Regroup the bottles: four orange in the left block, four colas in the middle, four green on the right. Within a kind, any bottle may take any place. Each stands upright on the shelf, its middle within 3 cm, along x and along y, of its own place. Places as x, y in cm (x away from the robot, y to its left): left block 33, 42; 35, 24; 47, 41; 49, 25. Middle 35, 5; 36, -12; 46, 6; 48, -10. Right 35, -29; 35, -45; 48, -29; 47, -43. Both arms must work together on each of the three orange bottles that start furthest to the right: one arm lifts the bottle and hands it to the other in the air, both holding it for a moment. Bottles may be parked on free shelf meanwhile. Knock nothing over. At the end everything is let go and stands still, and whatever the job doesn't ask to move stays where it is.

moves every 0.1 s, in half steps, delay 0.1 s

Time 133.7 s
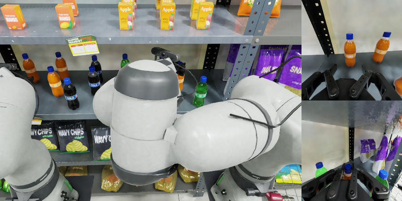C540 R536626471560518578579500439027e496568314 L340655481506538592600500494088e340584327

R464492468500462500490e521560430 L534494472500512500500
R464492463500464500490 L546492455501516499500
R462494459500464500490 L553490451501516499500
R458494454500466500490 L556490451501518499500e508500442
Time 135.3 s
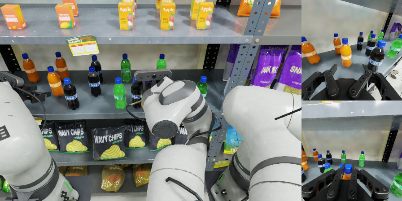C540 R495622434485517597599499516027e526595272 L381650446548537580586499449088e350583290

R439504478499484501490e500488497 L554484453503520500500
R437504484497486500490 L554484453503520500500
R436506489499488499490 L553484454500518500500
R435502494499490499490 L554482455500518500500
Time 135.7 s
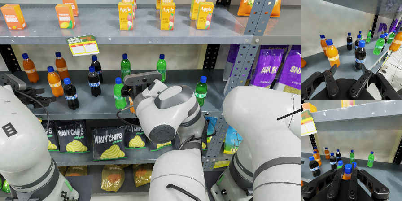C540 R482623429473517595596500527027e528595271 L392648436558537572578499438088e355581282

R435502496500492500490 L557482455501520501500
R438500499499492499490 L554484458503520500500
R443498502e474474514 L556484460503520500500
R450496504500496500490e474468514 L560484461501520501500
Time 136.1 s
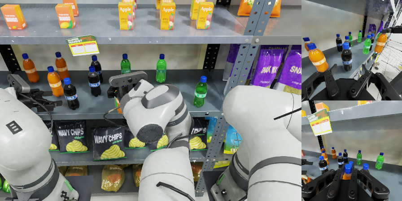C540 R468623427467517593594500534027e525595273 L404646428568537564569499427088e358578277

R455496502 L560484464501520501500
R460498502 L563484470501520501500
R466498502499500499490 L564484474501520501500
R467494504 L565486478501520501500
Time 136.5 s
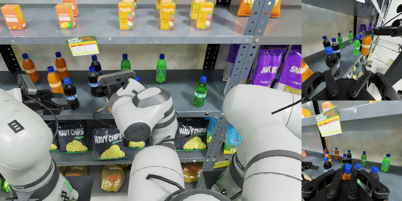C540 R458622428465517592594500535027e521591275 L417643420576537553558499418088e359576276

R473496504 L565488487501520501500
R474496505 L564490497500518500500
R479496501 L561492508500514500500e468514542
R480494503 L556494515503508500500e467516546
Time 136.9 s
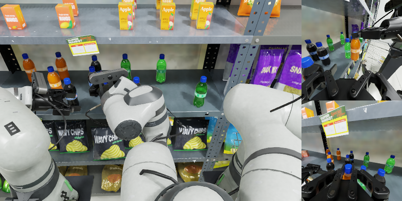C540 R452621428465517592593500536027e519589276 L430642417582538542546499411088e355574282

R477494503 L558494525
R476496504 L556496526
R480496503 L551496526
R489496503 L534500520
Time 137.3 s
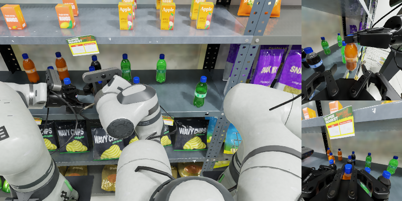C540 R448620428465517592593500536027e518588277 L441641421583537541544499410088e349576292

R496498501 L524500516
L520498512
L521498510e490510527
Re496484504 L518498510e491510525
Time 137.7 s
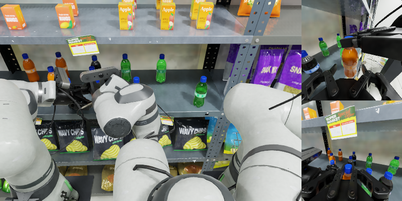C540 R446620428465517592593500536027e517587278 L447641424583537541544499410088e344576303

Re494484503 L514498509
L514496509
L513496507
L511498509
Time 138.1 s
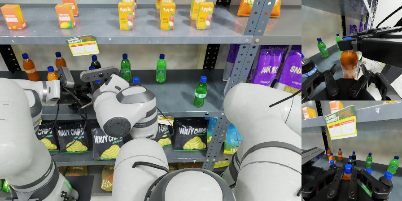C540 R446620429465518592594500535027e517585278 L450641426583537541544499410088e343577308

L510500507
L507498504
L504498501
hold
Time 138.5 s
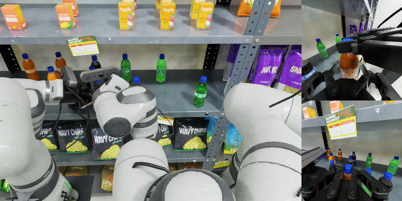C540 R446620429465518592594499535027e517586278 L452641427583537541544499410088e342576311

hold
hold
hold
hold
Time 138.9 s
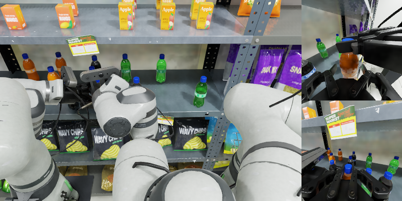C540 R446620428465518592594499535027e517585278 L452641427583537541544500410088e342576312

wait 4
L500498500500500500460
L500498500500500500460
L500500500500500500460
L500500500500500500460
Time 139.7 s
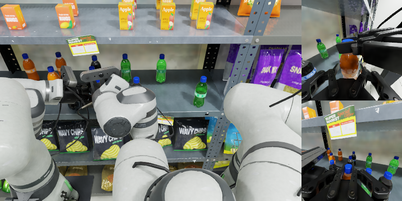C540 R446620429465518592594499535027e517585278 L452641427583537541544500410070e342576311

L500500500499500501460
L499500501500500500460
L499500501500500500460e501510496
L499502501500500500460
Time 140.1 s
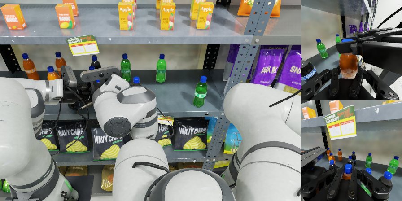C540 R446620429465518592594499535027e517585278 L452641427583537541544500410055e342576311

hold
hold
hold
hold
R500500500500498500524
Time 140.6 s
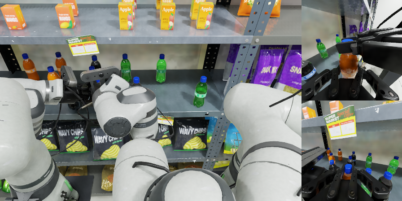C540 R446620429465518592594499535027e517585278 L452641427583537541544500410055e342577311

R500500500500498500524
R500498500500498500524
R504502501500502500516 L506496497
R501502501500500500507 L509494497
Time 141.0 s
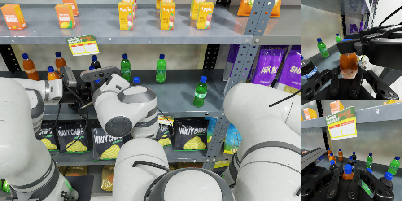C540 R446619428464517592593500536047e517585278 L451642427583538541544500410055e342577311

L503496500
R503502494
R506502489 Le502512493
R510500476 L496502499e503512486
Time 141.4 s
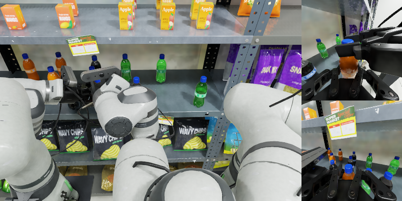C540 R446619428464518592593500536051e517585278 L452641427583538541544500410055e342577311

R515500469 L492506497500498500490
R517500463 L470518493500492500490
R517500461 L459522487500488500490
R517500463 L444528482500484500490
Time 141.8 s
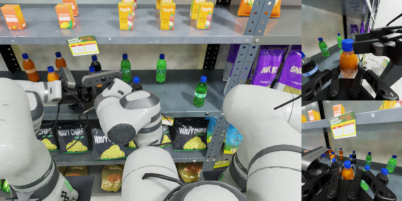C540 R449620422464517592593499537051e523585273 L449643427582537544547500412055e343579306

R520502466500504500500 L439526478500484500490
R520506478 L437524481500484500490
R517508486500504500500 L435520482500482500490
R518510502499504501500 L435512485501482501490
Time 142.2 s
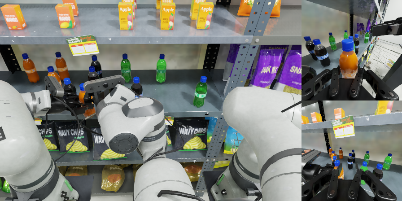C540 R452620416466517592594499535051e530585268 L435648424576537554558499419055e349580292

R520512509499508501500 L435508485501482501490e550506423
R518516516500510500500 L434502489500482500490e552506430
R517518517500510500500 L432500494500482500490
R514516520500508500500 L434498501500482500490
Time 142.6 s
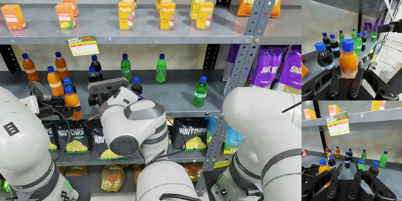C540 R457623418471518594596499530051e531585268 L421650422567537564569500428055e358581278

R512516521500508500500 L432500505500482500490
R510514521500510500500 L431500509500482500490
R507514518501510501500 L431498512500482500490
R508512517501508501500 L432496516500484500490
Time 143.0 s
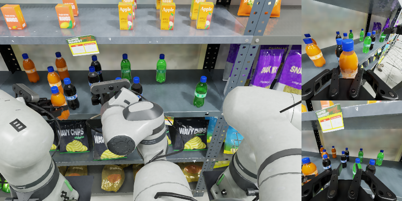C540 R459626422477518596597499523051e529587269 L406650423557538573579500438055e364581271

R508512517501508501500 L432498519500484500490
R508510517500508500500 L432500522499482499490
R505510514500508500500 L435500522500482500490
R505510514500506500500 L436498523500484500490e489508511
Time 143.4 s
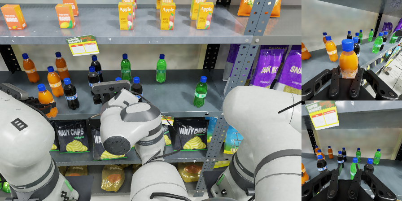C540 R461628425483518597598499517051e527589270 L392650427547538580586500449055e365582271

R507510513500506500500 L436500526500484500490e486508514
R504510513500506500500 L439500523500486500490
R504508513501506501500 L447500521500486500490
R503508511501506501500e494516506 L455498519500488500490
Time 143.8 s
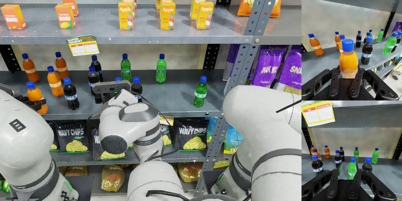C540 R463630427487518597599499514051e526589271 L380650431539538584591500458055e363584273

R504508510 L457500519500488500490
R503508509500504500500 L463502517500490500490
R504506510500504500500 L464500515500492500490
R504506513500506500500 L466500514500492500490
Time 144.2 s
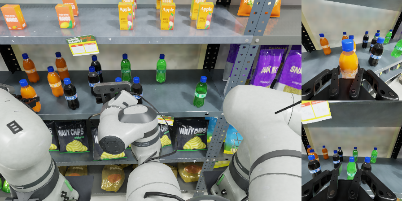C540 R464632429490517598599499510051e525591272 L371650435531537588594500467055e359584276

R503506511500506500500 L467498512500492500490
R501506507 L474498511500494500490
R500504506500502500500 L481500510499496501490
R503504506501502501500 L482500507e489486514
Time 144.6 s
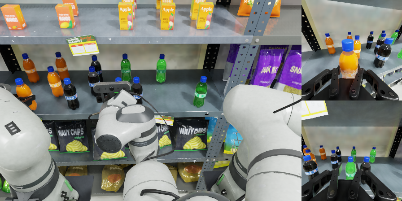C540 R465633431493518598600499507051e523591273 L365650437527537589596500471055e357583279

R501504507 L487500504499498501490
R500504506500502500500 L489498506500496500490
R501504504e493492504 L487500504
R500502503499504501500 L491502503
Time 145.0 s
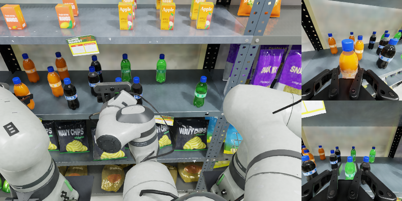C540 R465633432495517598600499506051e523592274 L362650438524537590597500474055e356582280

L490502504499498501490
L486500505
L490500504
L494500503
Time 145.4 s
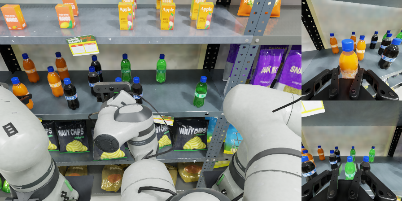C540 R465633432496518598600500504051e522591274 L361650438523537590597500475055e355582281

hold
hold
R500500514
R498500527
R495500538
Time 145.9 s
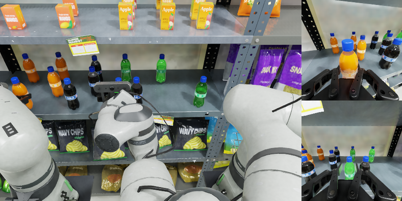C540 R466633433496518598600500504051e521591275 L360650439523537590597500475055e355581282

R492500538
R495500530
R497498525
R497498523
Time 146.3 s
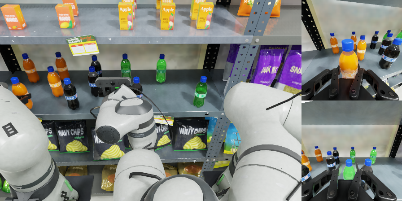C540 R465634440496518598600500504051e516592280 L360650439523538590597500475055e355581282

R495498524
R496500516
R497498511
R498498510
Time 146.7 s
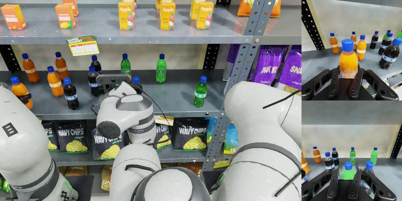C540 R465634444496518598600500504051e513593284 L360650439523538590597500475055e355581282

R497498511
R497500514
R494500514
R497498514
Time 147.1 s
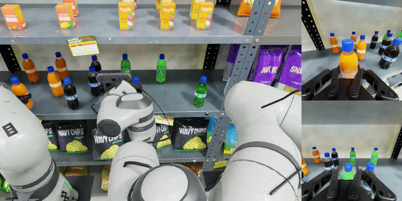C540 R465634447496518598600500504051e511593285 L360650439523538590597500475055e355581282

R497498508
R499498504
hold
hold
